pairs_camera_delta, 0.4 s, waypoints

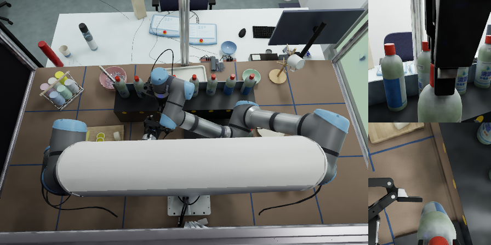R -107 -81 1248, 0 39 92, 26 -89 38, 39. L -122 -38 1288, 31 -69 65, 94 30 -13, 88. Camera 1496, -1 -39 -92

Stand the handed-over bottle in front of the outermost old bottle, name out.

R: position x=-5 y=-3 z=-3 rotation rx=+0.0 ry=-0.3 rz=-0.7 grip=-39 | L: position x=+11 y=-25 z=+23 rotation rx=+0.0 ry=+0.2 rz=-0.1 grip=+1
